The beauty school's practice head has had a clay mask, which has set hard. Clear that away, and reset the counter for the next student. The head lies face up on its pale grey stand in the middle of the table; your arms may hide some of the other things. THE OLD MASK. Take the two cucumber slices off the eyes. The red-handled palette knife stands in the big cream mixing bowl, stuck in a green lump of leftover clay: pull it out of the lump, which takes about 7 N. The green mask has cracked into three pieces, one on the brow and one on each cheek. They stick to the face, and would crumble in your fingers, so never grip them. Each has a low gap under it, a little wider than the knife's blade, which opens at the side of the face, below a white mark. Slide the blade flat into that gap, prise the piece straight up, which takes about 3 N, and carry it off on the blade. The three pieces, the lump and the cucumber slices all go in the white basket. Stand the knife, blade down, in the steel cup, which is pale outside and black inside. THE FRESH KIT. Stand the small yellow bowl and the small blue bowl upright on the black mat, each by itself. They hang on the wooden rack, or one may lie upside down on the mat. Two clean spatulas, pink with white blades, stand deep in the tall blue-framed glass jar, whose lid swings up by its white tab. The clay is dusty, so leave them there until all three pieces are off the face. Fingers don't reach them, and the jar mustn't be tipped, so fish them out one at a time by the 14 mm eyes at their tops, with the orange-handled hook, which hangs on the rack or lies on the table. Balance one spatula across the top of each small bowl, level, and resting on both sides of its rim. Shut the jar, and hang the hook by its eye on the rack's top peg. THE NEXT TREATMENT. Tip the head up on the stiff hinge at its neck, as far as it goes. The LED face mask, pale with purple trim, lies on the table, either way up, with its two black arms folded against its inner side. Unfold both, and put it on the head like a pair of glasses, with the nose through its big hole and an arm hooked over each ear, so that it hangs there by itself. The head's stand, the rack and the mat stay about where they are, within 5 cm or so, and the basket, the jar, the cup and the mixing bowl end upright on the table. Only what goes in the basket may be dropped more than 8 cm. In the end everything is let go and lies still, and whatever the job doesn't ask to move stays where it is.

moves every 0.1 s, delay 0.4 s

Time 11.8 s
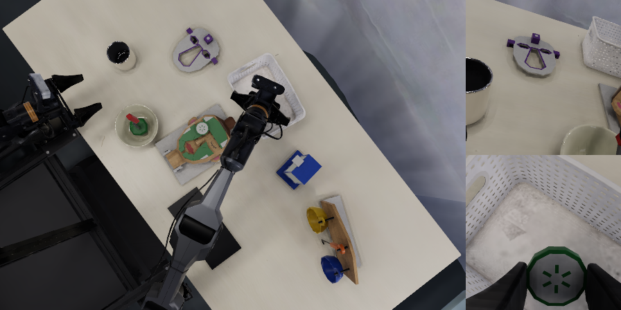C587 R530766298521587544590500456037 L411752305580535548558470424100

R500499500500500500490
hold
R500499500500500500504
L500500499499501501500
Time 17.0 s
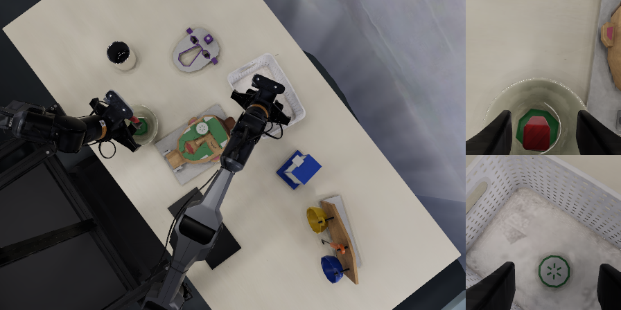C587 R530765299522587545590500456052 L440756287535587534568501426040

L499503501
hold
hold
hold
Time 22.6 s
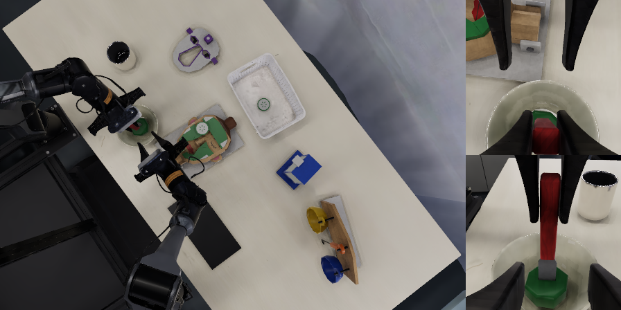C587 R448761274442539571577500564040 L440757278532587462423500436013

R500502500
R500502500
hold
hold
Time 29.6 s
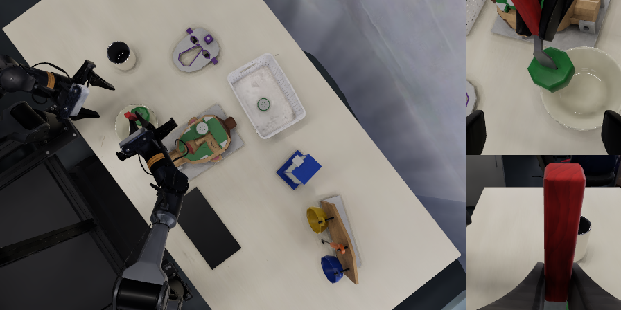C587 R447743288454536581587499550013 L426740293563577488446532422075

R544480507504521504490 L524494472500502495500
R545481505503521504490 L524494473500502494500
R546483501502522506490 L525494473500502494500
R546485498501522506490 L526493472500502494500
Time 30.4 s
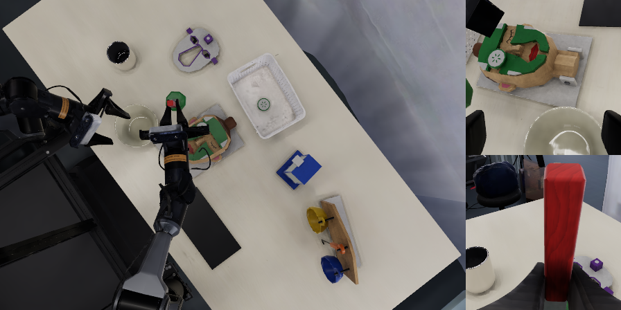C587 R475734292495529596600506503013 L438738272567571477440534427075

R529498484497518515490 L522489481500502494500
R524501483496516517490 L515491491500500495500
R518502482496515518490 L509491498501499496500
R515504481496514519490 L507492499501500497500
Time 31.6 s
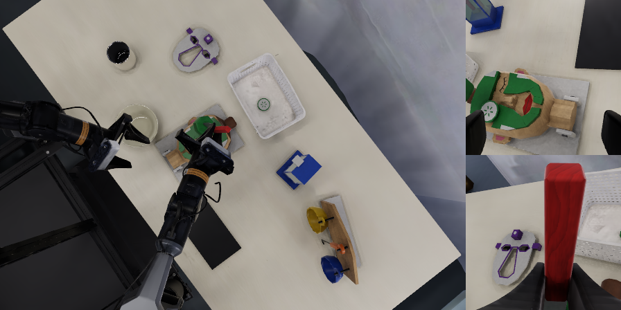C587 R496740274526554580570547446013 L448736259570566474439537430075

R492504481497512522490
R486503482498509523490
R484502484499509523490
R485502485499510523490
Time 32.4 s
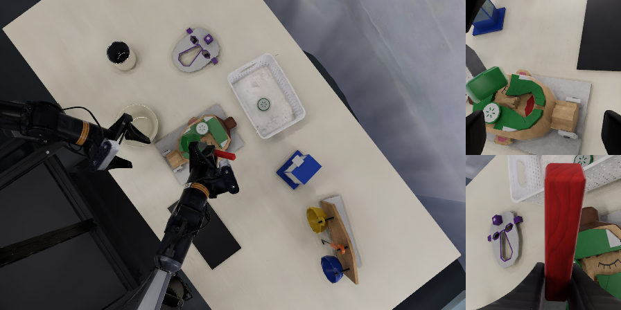C587 R490744259516572567521564426013 L449736259571566474439537430075

R484507483497511524490
R483507483497511524490
R483506483497511524490
R482506483497511524490
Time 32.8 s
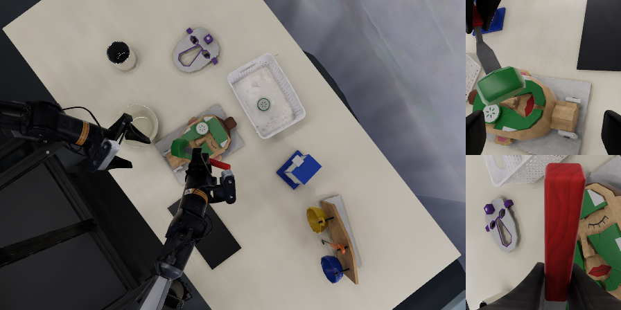C587 R485745254505577563495564423013 L449736259571566474439537430075

R483506484497511524490
R484506485498510522490
R487505488498508517490
R489504490498507514490
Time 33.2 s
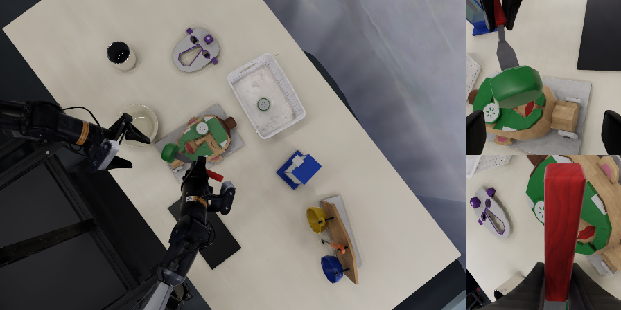C587 R479747249494579561473558423013 L449736259571566474439537430075

R491503492498506512490
R492503492498505512490
R492503492499505511490
R492503493499504510490
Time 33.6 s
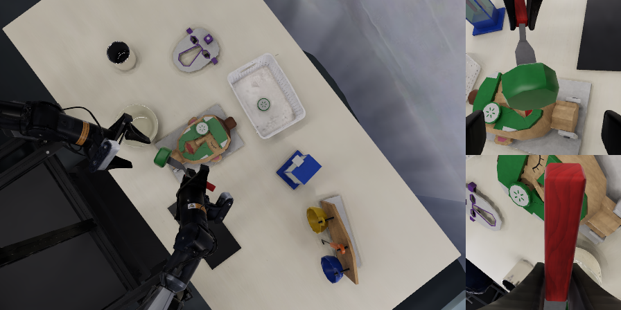C587 R474748245483578560453548425013 L449736259571566474439537430075

R492503494499504509490
R493503494499504508490
R495502495499502506490
R497501497499501504490
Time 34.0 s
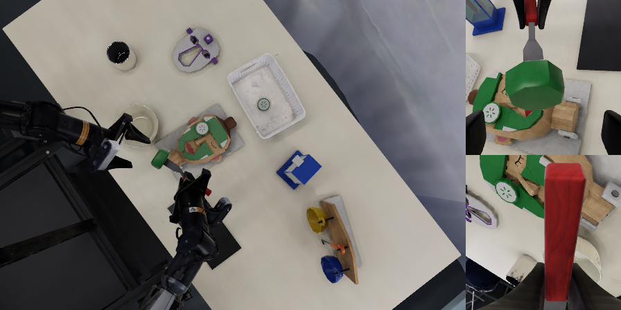C587 R472748243478576561444542428013 L449736259571566474439537430075

R498501498499501503490
R498501499
R498501499
R498501499
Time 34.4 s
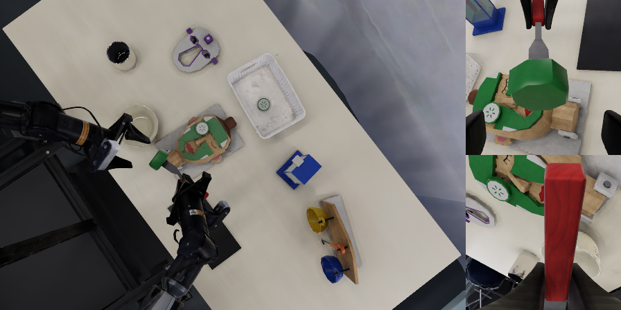C587 R471748242476575561441538429013 L449736259571566474439537430075

R499501499
hold
hold
hold
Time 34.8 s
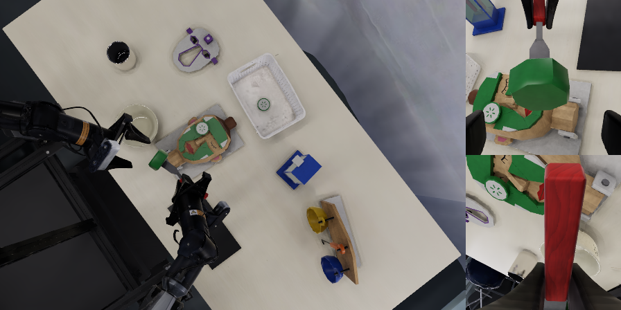C587 R470748242475575561440537429013 L449736259571566474439537430075

hold
L508507496
L515512493
L517512493
L515511494
L513509494
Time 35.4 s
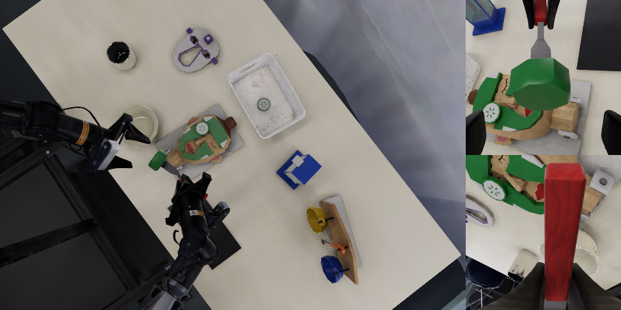C587 R470748242475575561440537429013 L449737259571566474439537430075

L512508494
L509505495
L507504496
L507504497
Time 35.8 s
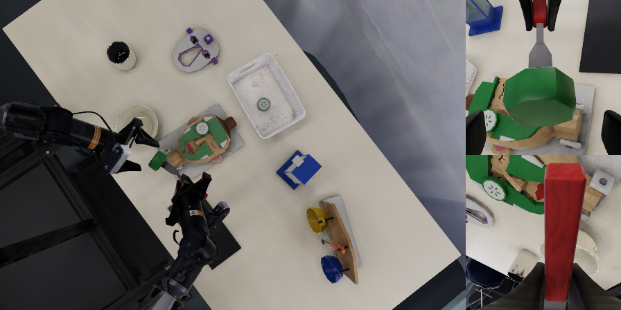C587 R470748242475575561440537429013 L454741257570566474439538430075

L507504497
L507504497
L506504497
L504502498
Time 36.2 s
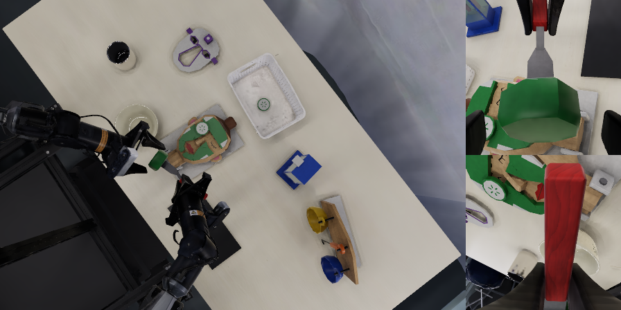C587 R470748242475575561440537429013 L457744256570566474439537430075

L502500498
hold
hold
hold
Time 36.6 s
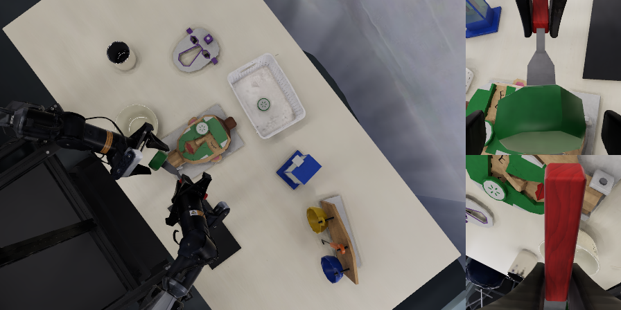C587 R470748242475575561440537429013 L459745255570566474439537430075

hold
L500499500499500500470
L500500500499500500470
L500500500500500500484
L499500500500500500492
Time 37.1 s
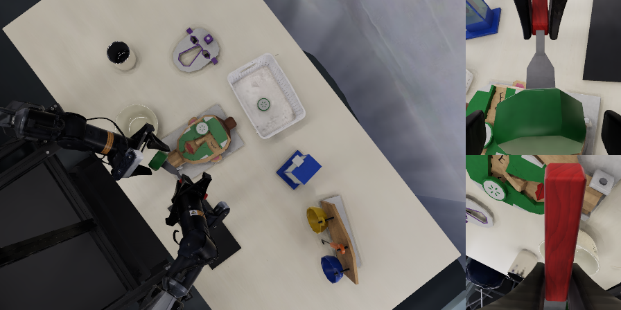C587 R470748242475575561440537429013 L459745255571566474439538430075

L499500500500500500492
L499500500500501500492
hold
hold
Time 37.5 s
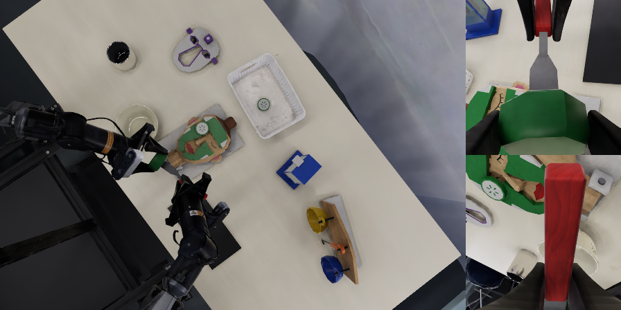C587 R470748241475575560440536429013 L459745255571566474440537429053

hold
hold
R502501500
R504503499499501499490
R506504497 L499501501
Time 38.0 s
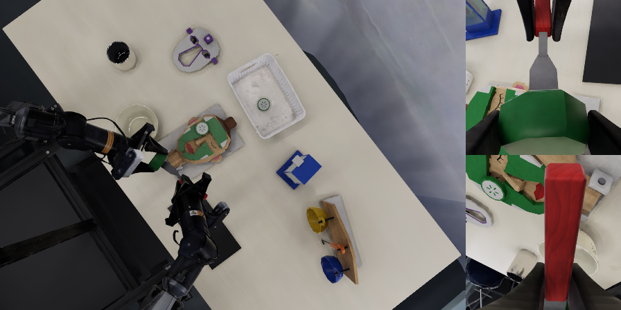C587 R470748241474575561440536429013 L459745255571566473439537430053

R509504496499501498490 L499501501
R511505494 L497501503
R514506492 L496500504
R516507491 L494500505
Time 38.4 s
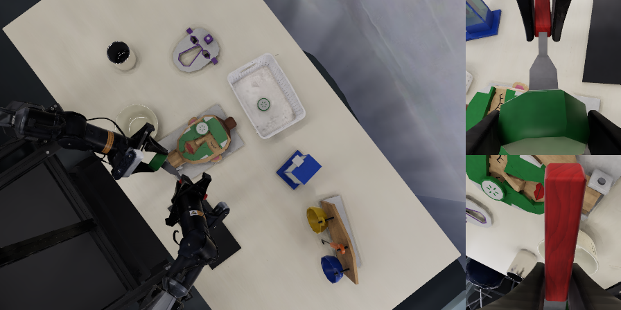C587 R470748241474575560440536429013 L459745255571565473439537430053

R517507490 L492500506
R520512489497503499490 L490500507
R521516489495504499490 L490500506
R523526488490506502490 L502502511499496502490
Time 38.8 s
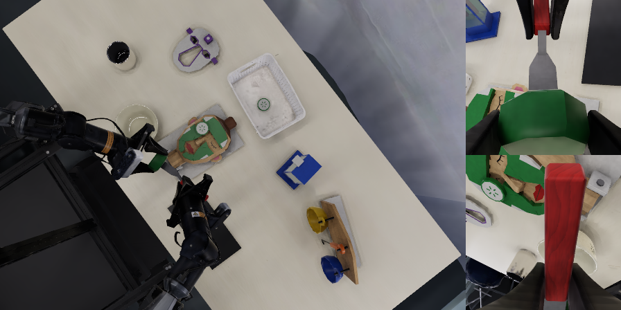C587 R471748240474575561440536429013 L459744255571565473439537430053

R524534486485508503490 L514503518497492502490
R526539485482510504490 L526505523496488503490
R528538486482511504490 L534505524495487503490
R531536488483512504490 L538504524495487503490
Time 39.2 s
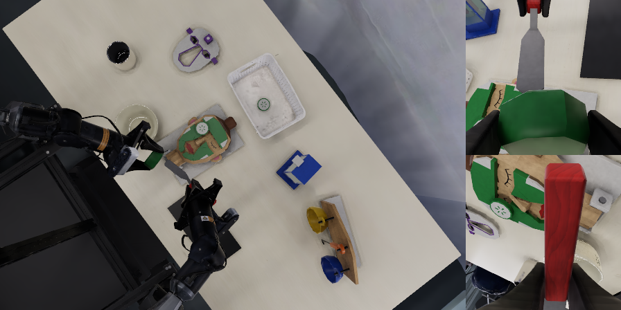C587 R477751238477577560436534431014 L457744257570566473439537430053

R531536488483512503490 L539504525494486503490
R530536489483511503490 L539503525493485503490
R529536489483511503490 L539504525493485503490
R517529498487508502490 L538505525494485503490
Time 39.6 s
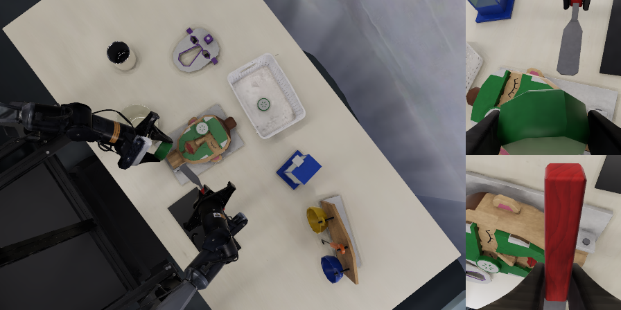C587 R484763234477585547425515435013 L465747264570568479446532422053

R507523506492504500490 L538506525495486504490
R501513507496501499490 L537506525495486504490
R501507504 L537507526495487504490
R503504500 L536507526495486504490
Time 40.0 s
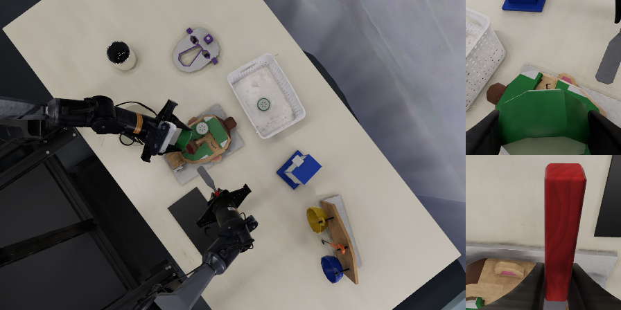C587 R491773232477591534417500444013 L478749272571569485458524412053

R503503499 L536507527495486504490
R503503499 L536506527495486504490
R503503499 L537506527496486503490
R502502499 L536506527495486503490
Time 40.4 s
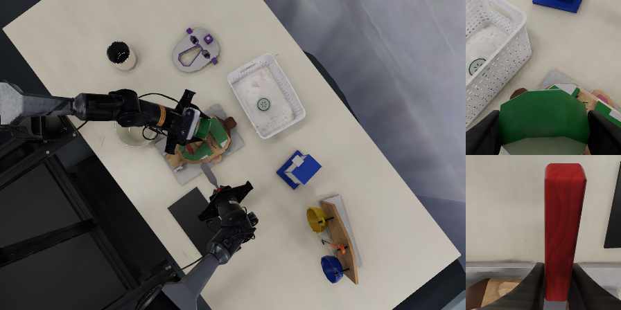C587 R491776234477592532416498446013 L491752279569572491470517406053

R501501499 L536506527495486504490
L535506528496486504490
L535506528496486504490
L533506527496487504490
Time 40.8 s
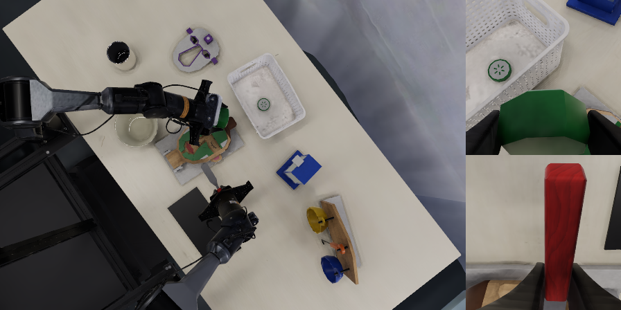C587 R491776234478592531416498446013 L503755287567575497483511402053

L528505524496488503490
L522503521497490502490
L514501515499493501490
L511500513499494501490
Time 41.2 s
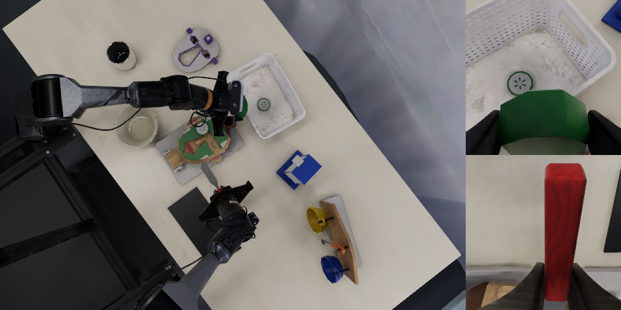C587 R492776233478593531416498445013 L515758294563578502497505400053

L511499513499494501490
L511499513499494501490
L510500513500495501490
L508500512500495501490
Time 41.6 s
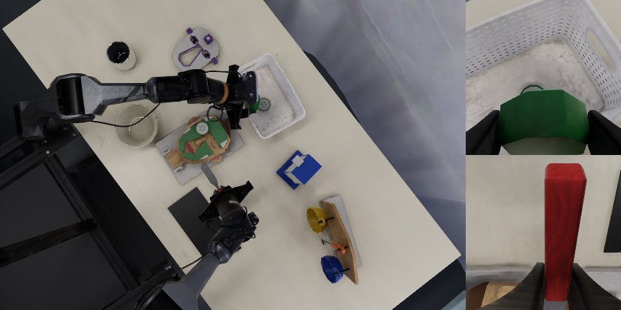C587 R492776233478593531416498445013 L521760298561579504505502400053

L508499512500495500490
L507499512500495500490
L507498512500496500490
L505498511501497500490
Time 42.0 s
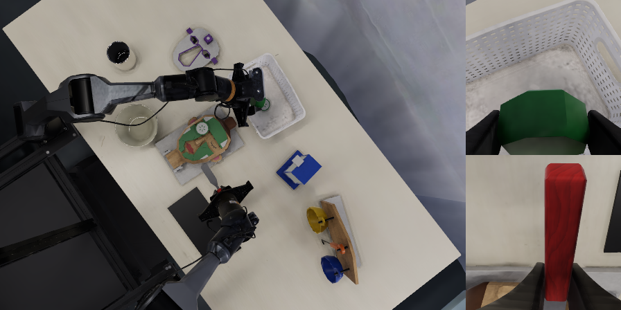C587 R492776233478593531416498445013 L524761300559581505509500400053

L502497510501497500490
L501497508
L501497507
L501496507
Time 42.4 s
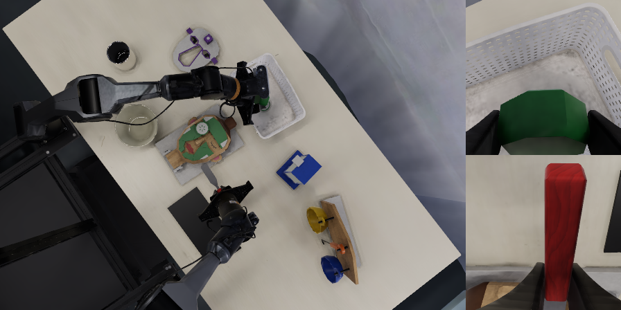C587 R492776233478593531416498445013 L526762301558581506511499401053

L501496507
L500497506
L500498505
L500499502
